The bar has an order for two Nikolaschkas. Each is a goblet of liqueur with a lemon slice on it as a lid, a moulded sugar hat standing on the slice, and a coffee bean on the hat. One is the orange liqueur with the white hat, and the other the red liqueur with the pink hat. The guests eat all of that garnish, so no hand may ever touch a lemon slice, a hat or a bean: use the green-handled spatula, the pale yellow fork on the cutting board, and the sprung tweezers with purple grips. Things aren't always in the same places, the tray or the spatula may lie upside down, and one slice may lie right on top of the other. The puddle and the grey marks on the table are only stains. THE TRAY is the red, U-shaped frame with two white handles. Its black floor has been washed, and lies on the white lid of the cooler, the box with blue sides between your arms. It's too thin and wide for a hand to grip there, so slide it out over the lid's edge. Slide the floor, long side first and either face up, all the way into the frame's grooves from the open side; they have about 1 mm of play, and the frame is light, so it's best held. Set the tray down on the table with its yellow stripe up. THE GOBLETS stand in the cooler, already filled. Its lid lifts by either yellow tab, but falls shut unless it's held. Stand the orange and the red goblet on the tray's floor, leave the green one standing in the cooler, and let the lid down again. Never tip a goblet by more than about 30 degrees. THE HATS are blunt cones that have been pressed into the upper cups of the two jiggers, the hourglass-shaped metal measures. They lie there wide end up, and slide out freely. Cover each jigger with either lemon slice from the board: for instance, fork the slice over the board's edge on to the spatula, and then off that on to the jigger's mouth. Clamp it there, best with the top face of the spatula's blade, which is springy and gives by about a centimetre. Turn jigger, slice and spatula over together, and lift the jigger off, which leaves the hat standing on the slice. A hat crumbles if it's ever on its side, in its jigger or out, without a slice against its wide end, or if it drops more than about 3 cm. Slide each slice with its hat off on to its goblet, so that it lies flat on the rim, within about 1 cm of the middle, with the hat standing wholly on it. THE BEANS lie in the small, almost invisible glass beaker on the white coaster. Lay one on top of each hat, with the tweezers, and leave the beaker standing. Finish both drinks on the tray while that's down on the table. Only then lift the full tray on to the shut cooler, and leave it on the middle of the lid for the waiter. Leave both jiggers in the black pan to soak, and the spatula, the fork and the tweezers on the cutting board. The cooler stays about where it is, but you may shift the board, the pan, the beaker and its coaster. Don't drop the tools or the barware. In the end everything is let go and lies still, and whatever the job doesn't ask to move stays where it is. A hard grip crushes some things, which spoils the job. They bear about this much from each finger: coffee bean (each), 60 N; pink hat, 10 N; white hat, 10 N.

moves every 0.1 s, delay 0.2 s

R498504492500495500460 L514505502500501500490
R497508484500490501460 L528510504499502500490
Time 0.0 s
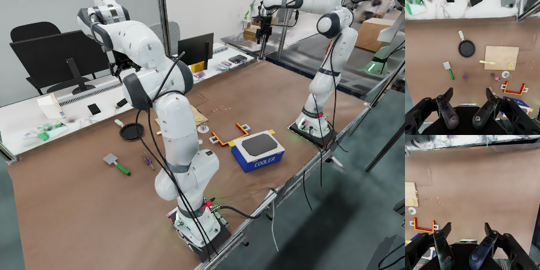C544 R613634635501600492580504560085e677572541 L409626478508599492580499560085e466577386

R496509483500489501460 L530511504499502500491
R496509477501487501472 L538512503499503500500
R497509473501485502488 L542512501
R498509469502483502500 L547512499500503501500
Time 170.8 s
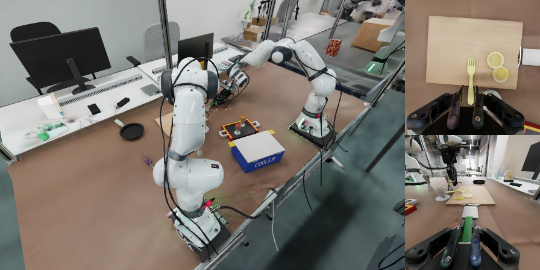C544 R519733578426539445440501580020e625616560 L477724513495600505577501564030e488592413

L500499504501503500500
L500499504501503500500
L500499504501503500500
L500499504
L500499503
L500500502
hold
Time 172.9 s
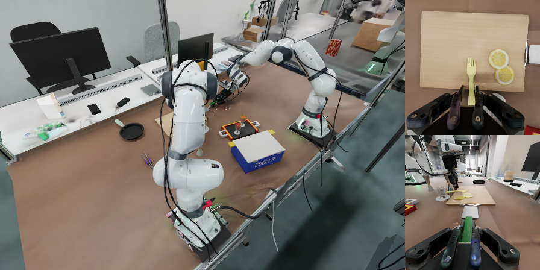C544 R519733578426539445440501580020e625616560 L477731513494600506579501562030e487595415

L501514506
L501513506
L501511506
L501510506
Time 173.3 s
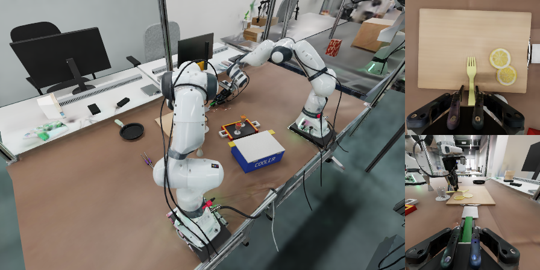C544 R519733578426539445440501580020e625616560 L477733513494600506579501561030e487595416

L501509506
L500508506
L500508506
L500506506
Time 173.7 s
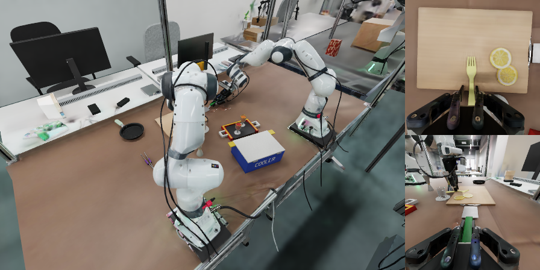C544 R519733578426539445440501580020e625616560 L477734513494600506579501561030e487596417

L501504506
L501502505
L501502505
L501502504
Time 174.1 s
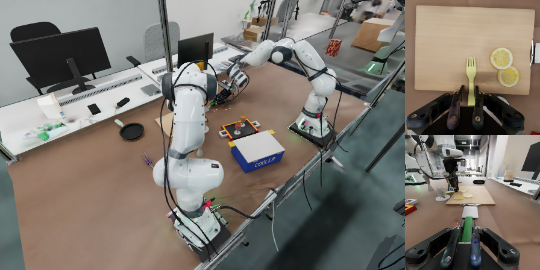C544 R519733578426539445440501580020e625616560 L477735514494600506579501561030e487597417

L501502504
L501502504
L501502504
L500502504
L500502504
L500502502
L501501501
hold
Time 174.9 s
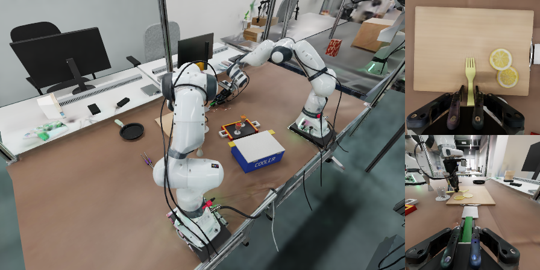C544 R519733578426539445440501580020e625616560 L476735514494600506579501561030e487597418

hold
hold
L501500501500500499470
L501500501500500499470
L501501501500500499471
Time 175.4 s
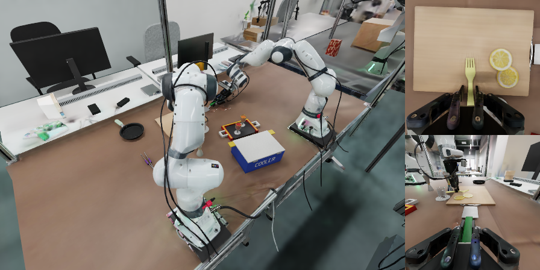C544 R519733578426539445440501580020e625616560 L477735515494600506579501561029e487597418

L501501500500500499485
L501501500500500499485
L501501500500500499485
hold
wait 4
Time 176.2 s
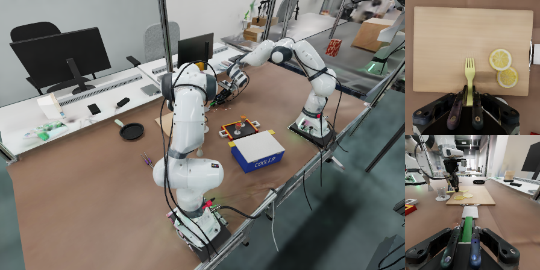C544 R519733578426539445440501580020e625616560 L477735515495600506579500561014e487597418

hold
hold
hold
L498493503500499500490
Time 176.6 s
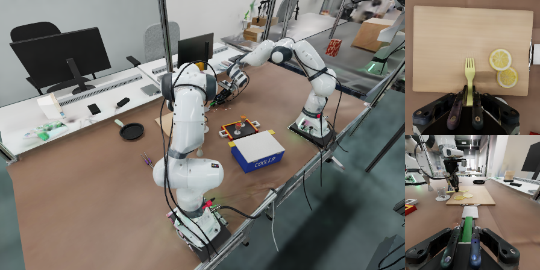C544 R519733578426539445440501580020e625616560 L477735515496600506579500561014e487597418

L495486506499498500490
L485483512499491500490
L476482515498484500490
L468485518497478500490
L464489520496474500490
L463495522496472501490
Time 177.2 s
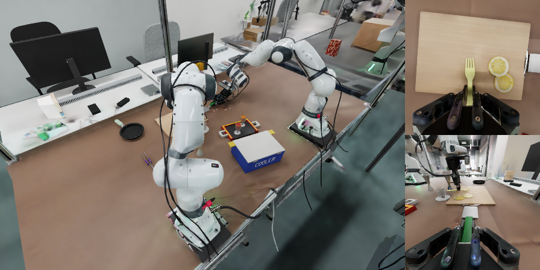C544 R519733578426539445440501580020e625616560 L472731519497600506572498569014e486598419

L464500523496472501490
L466503523497473501490
L469504523497474501490
L476506517497480502490
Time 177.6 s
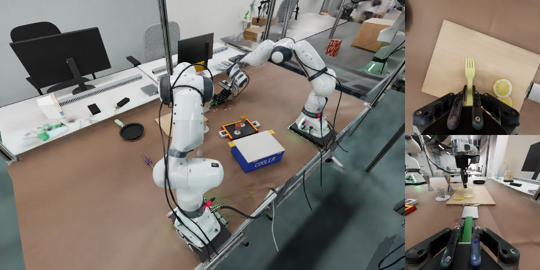C544 R519733578426539445440501580020e625616560 L462730525497600503552499585014e483604422

L484507512497486502490
L491508506497491502490
L495507502498494502490
L496502500498495502490
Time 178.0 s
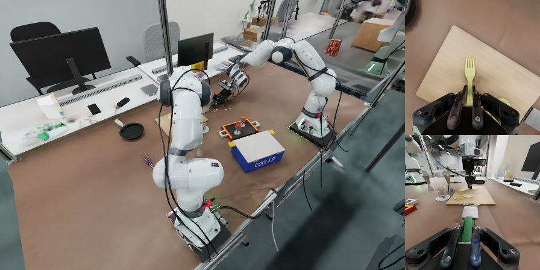C544 R519733578426539445440501580020e625616560 L457734530497600501540500592014e482610426

L496498499498496502490
L496498499498496502490
L496498499498496502490
L496498498498496502519
L496498498498496502519
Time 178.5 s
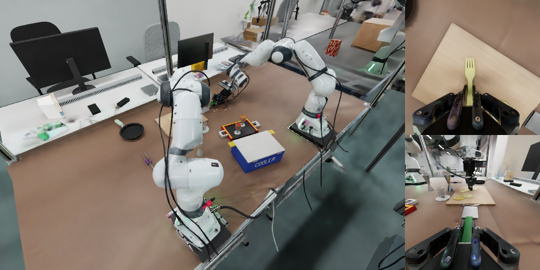C544 R519733578426539445440501580020e625616560 L457735530497600501539500592014e482612427

L496498498498496502519
L496497498498496502511
L496496499499496502500
L496495499499496502500
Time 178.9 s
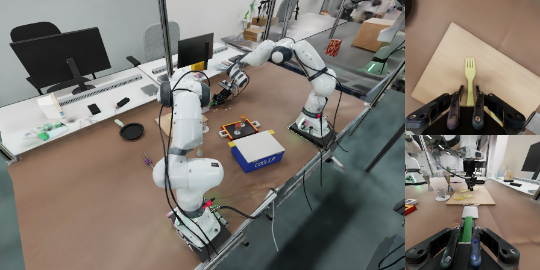C544 R519733578426539445440501580020e625616560 L457736530497600501539501592033e482612427

L495495499499496502500
L495495499499496502500
L495495499499496502500
L495495499499496502500
L495495499499496502500
L496495499498497502500
L498496498498499502500
L499490498499500504500
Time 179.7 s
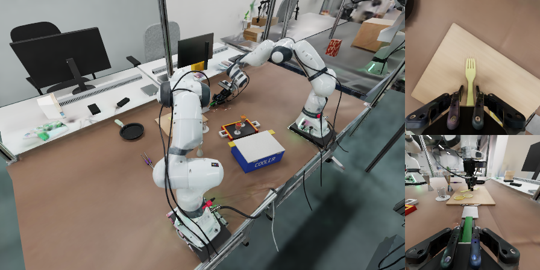C544 R519733578426539445440501580020e625616560 L456735530497600500536501593033e482612427

L500484498501500506500
L501484497503500512500
L501485496506500518500
L502487493508501523500
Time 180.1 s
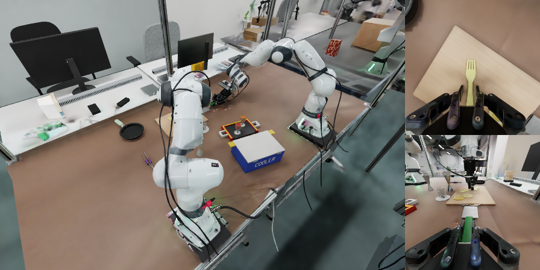C544 R519733578426539445440501580020e625616560 L456733531494600501535501594033e484611427

L504489488509501525500
L504489485510502525500
L503488484510502525500
L502488484510502524500
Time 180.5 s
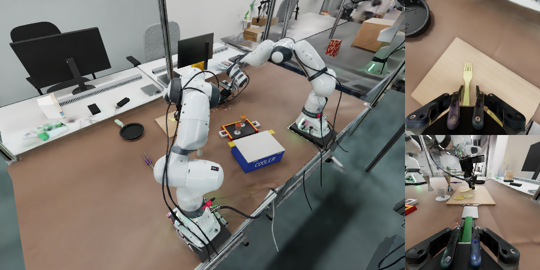C544 R519733578426539445440501580020e625616560 L456732533470595510535501594033e495610425

L501488485509501523500
L500491487509502521500
L498494490508502520500
L497498492506502514500
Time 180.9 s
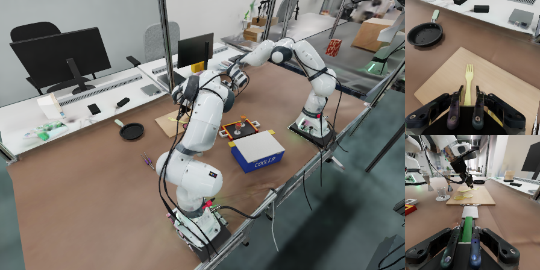C544 R519733578426539445440501580020e625616560 L458728531449584518534500594033e509609422

L495500493503502508500e514503496
L494501495501502504500e503498498
L492499495501502502500
L493498495
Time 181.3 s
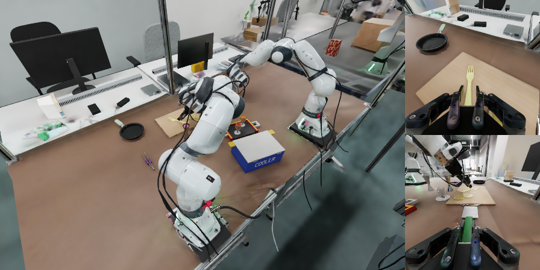C544 R519733578426539445440501580020e625616560 L459728530440577522534500594033e518612420

L495498495
L497499495
L497500495
L497500494
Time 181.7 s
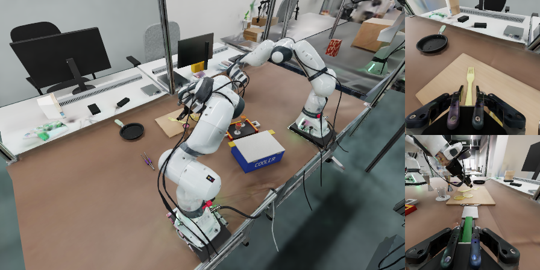C544 R519733578426539445440501580020e625616560 L458728531440577522534500594033e518612421

L497500494
L497500494
L497500494
L497500494
L498500494
L499499495
L500497496
L501496497
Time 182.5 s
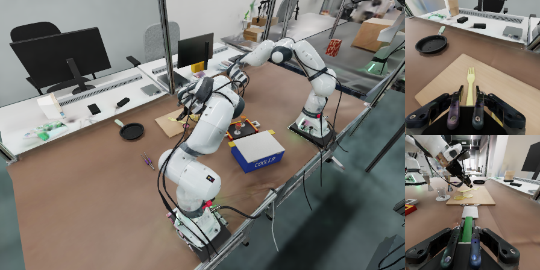C544 R519733578426539445440501580020e625616560 L457729530439576523536500593033e518612421

L501496498
L502496497
L502496497
L502496497
L502496497
L502496497
L502496497
L502497497
L502498498
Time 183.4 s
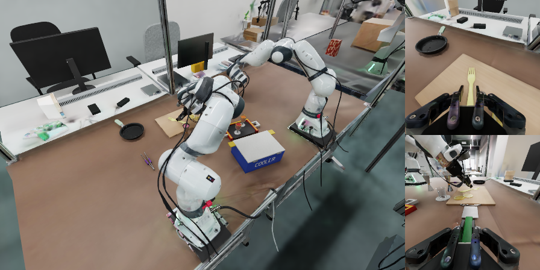C544 R519733578426539445440501580020e625616560 L457728530439576524536500593033e517611420

L502500498
L502501499
L502502500
L502502500
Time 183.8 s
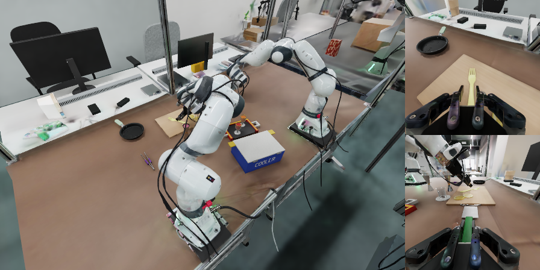C544 R519733578426539445440501580020e625616560 L456728529440576524536499593033e517610420

L502502500
L502502500
L502502500
L502501501
L502501501
L502501501
L502501501
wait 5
L501505502500501500494
L503508502500502500494
L504511503500503500495
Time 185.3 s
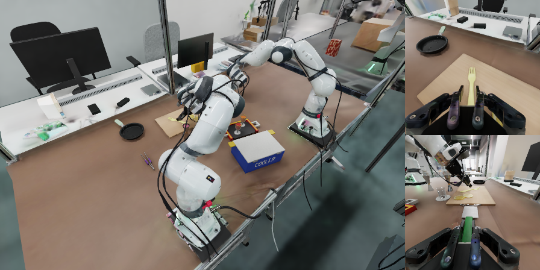C544 R519733578426539445440501580020e625616560 L457728529440576524536500593033e517610420

L503511503500503501500
L500512503
L497512503
L496512504
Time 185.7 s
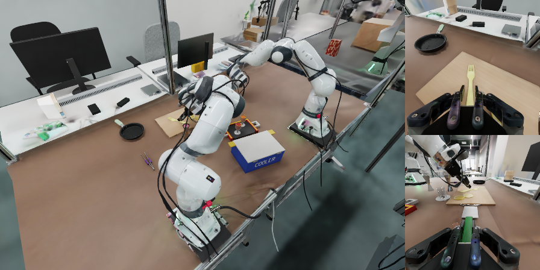C544 R519733578426539445440501580020e625616560 L459729529441577524538500593028e518611420

L496512504
L496512504
L497512505
L497510505
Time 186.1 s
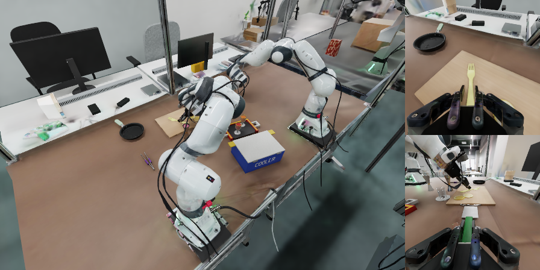C544 R519733578426539445440501580020e625616560 L459731529441577524538500592028e518612420

L497508506
L496507506
L496506506
L496506506
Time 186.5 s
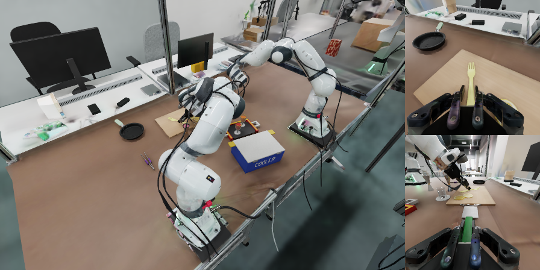C544 R519733578426539445440501580020e625616560 L460733528441577524539500592028e518613421

L496506506
L496506506
L496505506
L496503506
L497501506
L498499505
L499498503
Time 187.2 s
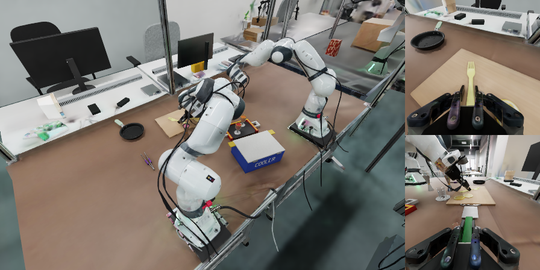C544 R519733578426539445440501580020e625616560 L459734529440576525539500592028e518614421

L500498501
L500498500
hold
hold
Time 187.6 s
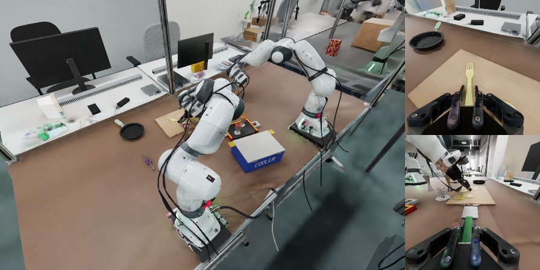C544 R519733578426539445440501580020e625616560 L459734530440576526539500592028e518615422

hold
L500499499500500500472
L500499499500500500472
L500499499500500499473
L501499499500500499485
L501500499500500499485
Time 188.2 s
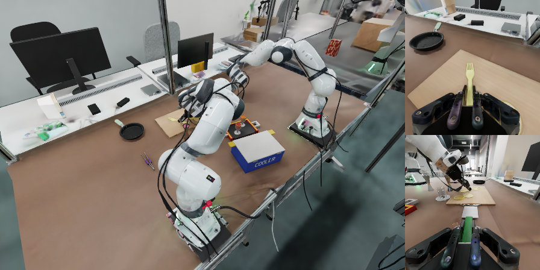C544 R519733578426539445440501580020e625616560 L458734530440576526539500592015e518615422

L501500499500500499485
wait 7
L501500498
L502487498
L502474497499501498490
L506466494497505493490
L509462489495509487490
L513465483493512482490
